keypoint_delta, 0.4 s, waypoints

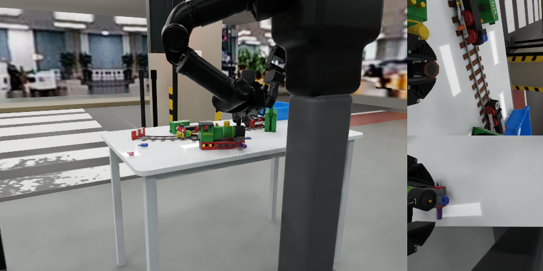R 270 179 1298, -30 90 -31, 38 -18 -91, 49. L 148 216 1229, -11 46 88, 99 0 12, 24. Camera 344, 0 23 97, 100 0 0

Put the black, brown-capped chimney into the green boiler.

R500500500498501504502499496 L464500500539501489587501507
